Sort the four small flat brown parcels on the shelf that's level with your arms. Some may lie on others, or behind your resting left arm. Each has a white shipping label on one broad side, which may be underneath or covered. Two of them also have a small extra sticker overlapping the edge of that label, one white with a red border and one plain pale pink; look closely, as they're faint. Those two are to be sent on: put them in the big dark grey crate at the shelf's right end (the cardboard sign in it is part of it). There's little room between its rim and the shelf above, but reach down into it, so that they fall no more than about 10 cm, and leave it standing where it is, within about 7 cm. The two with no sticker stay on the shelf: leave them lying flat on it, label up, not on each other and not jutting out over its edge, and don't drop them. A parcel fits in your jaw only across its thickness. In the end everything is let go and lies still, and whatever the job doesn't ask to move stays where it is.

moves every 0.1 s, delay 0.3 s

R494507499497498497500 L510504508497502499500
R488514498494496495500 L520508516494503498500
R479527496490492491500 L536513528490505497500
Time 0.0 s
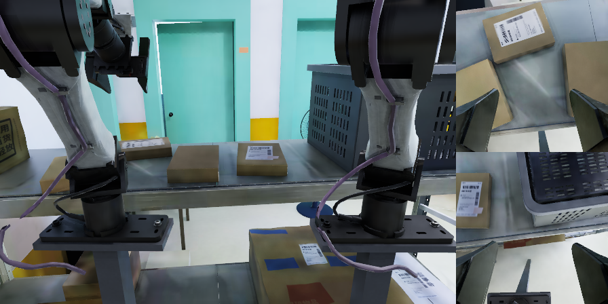C518 R574493401506556583600500493087 L439517427504555584600501495087

R477534493488493487500 L543514538488503497500
R478539491487493483500 L548511544490501499500
R482539492489496481500 L548510546491498500500
R487539494491498478500 L548506548495496501500
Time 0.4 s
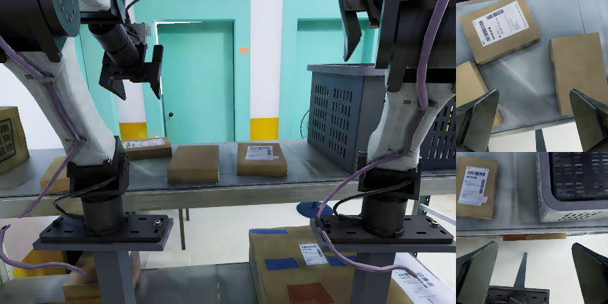C518 R566499401498561579600495506087 L449523431512563577599498486087

R488538496494499476500 L549506550497494501500
R487538499498499474500 L551510549498493501500
R485539501500499472500 L552512548499493501500
R482540502504498470500 L553513548500492501500
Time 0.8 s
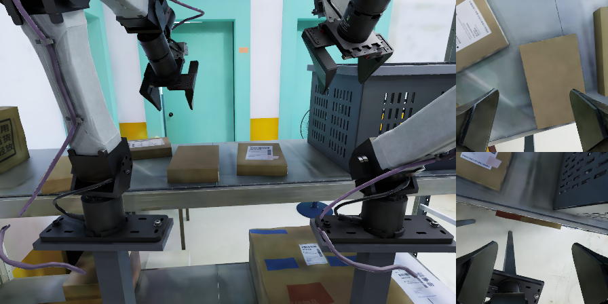C518 R554514397495573568593479529087 L467531443516576563598496480087

R478538503509497469500 L554514547501492501500
R475537502515495470500 L555516546503492501500
R473535502520493471500 L555519544503492502500
R472533500524490474500 L554521542504492502500
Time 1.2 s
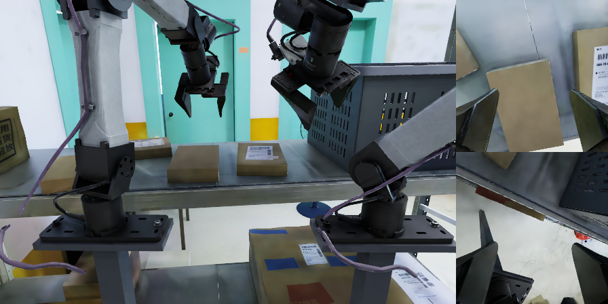C518 R544530394507578563577456546087 L486539456513580558598498481087

R471532498526487476500 L555522542504492501500
R470530496527485479500 L551524537505492501500
R470529495527483481500 L547525533505492501500
R472527494527481483500 L535522524504492502500
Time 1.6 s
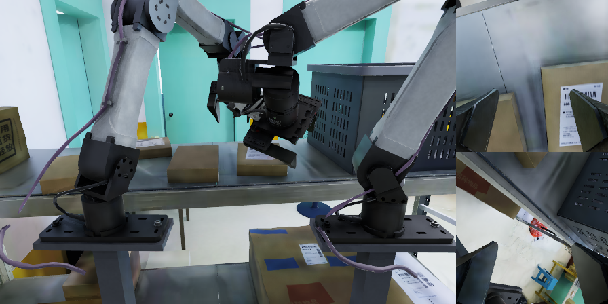C518 R534547390521566572547429552087 L506547469510580559599499484087

R474525493526479485500 L527519519503493502500
R480518495523481489500 L511511511502494502500
R482511497519484492500 L501507506501495502500
R486500501514489497500 L495504503500495503500
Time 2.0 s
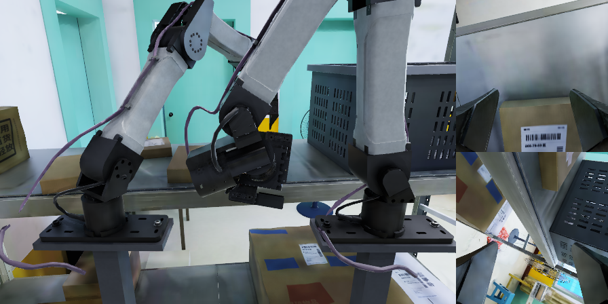C518 R525562386519545587516411543087 L524554479509576564599499487087

R490494503510493499500 L495504502500496502500
R492490503508495500500 L496504502499497502500
R494490503507496499500 L496505502499497502500
R495490503506496498500 L496505502499498502500
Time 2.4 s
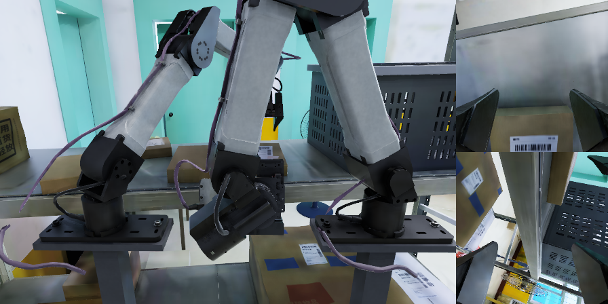C518 R522569384510532594502405532087 L526555481508575565599499489087

R496491503506496497500 L497505500
R498492502505497496500 L498504499
R500494501504498496500
R502494501502499496500
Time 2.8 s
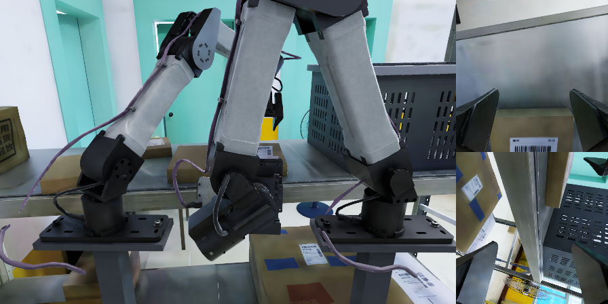C518 R521568384507530595505404529087 L526556481506576565600500491087

R504495501501500496500
R504496501500500497500
R503498500
R502499500
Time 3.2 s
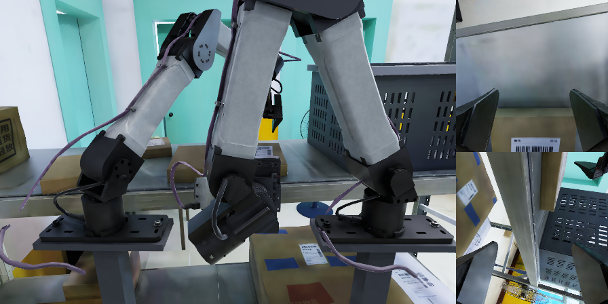C518 R520567385505526596503403526087 L525557481505576565600501492087

hold
hold
hold
L500508500
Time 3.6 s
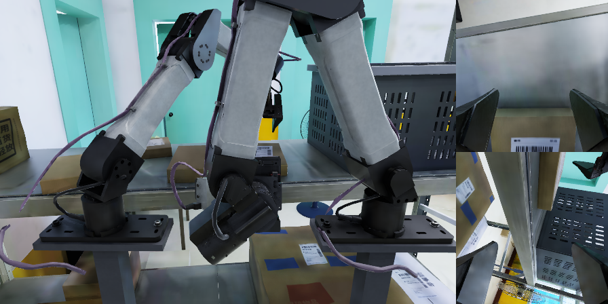C518 R520567385506525597501403525087 L525556481505576565600501492087

L500515500
L500521500
L500527500
L500527500
L501523501
L502515498
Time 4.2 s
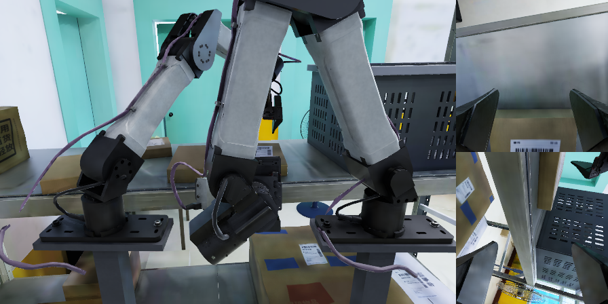C518 R520567385506525597501403525087 L525559481504576565600501492087

L502509494
L501506490
L501500489
L503491485504500498500
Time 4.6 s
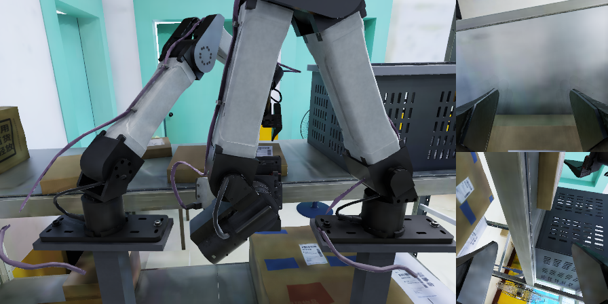C518 R520567385506525597501403525087 L525565480504577564600502492087

L504483481505500497500
L503484469504501497500
L503484462503501498500
R500502506 L502486458502501498500
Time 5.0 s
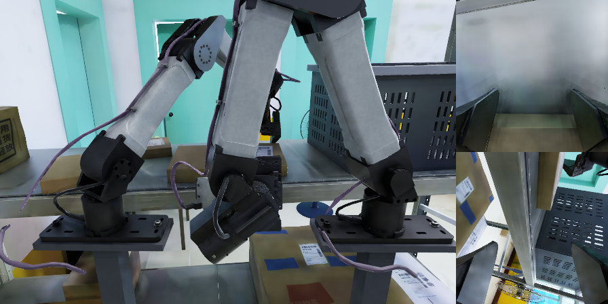C518 R520567385506525597501403525087 L523570477502578563600503493087

R500503511 L501489458502501498500
R499504516 L499491457502500497500
R495505520 L498493457
R491505521502499503500 L498494457
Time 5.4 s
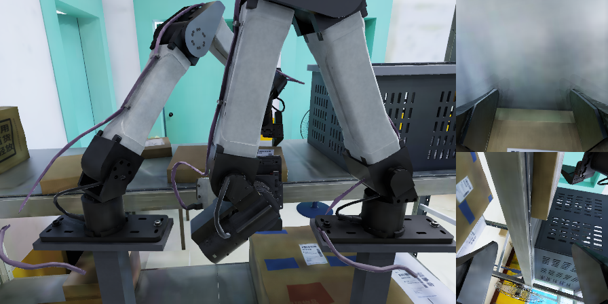C518 R521566385506526596499403526087 L524568466502577564600504492087

R488503521503498504500 L498495457
R486502519504497505500 L497496462
R486499516504497505500 L497497467
R484498511504497506500 L497497478
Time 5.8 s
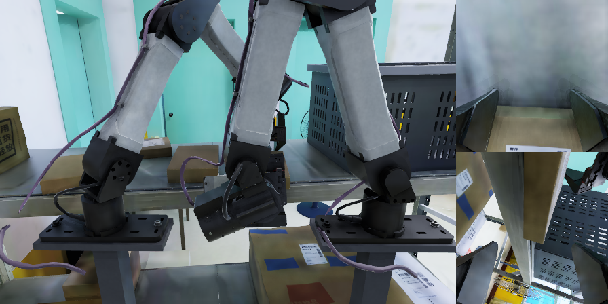C518 R524568391509529595497404529087 L523567455503575566600503492087

R484496507505498506500 L496498484
R487495505505499506500 L496498488
R490495504505500506500 L496497488
R492495504505501506500 L496497488
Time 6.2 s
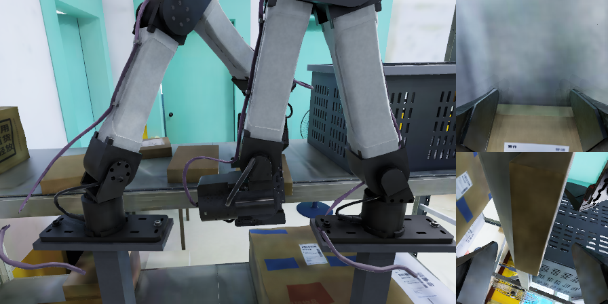C518 R523570394507530595496405530087 L524567448503575566600502493087

R493495504505501506500 L496497488
R494496504504501505500 L497497490
R495497502503500504500 L498498494
R496499501502500503500 L500499497
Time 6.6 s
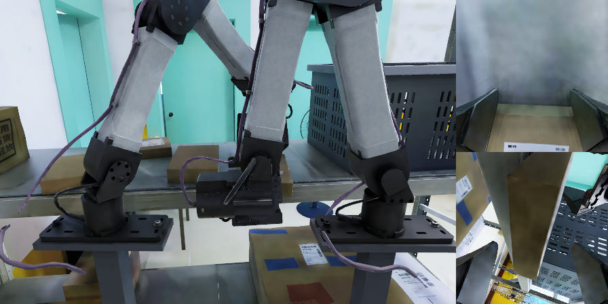C518 R522569395506529596496404529087 L523567447503575567600502493087

R498500500 L500499498
L500499498
L500499498
hold
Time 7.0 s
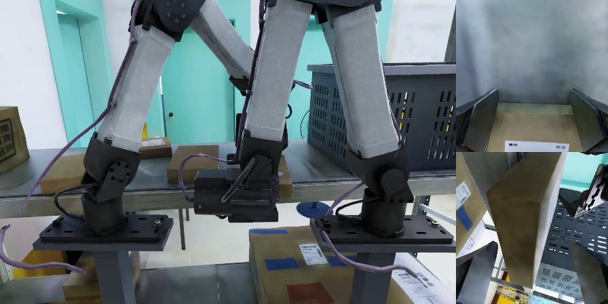C518 R521568395505526596500403526087 L523567446504575566600501493087

hold
hold
hold
hold
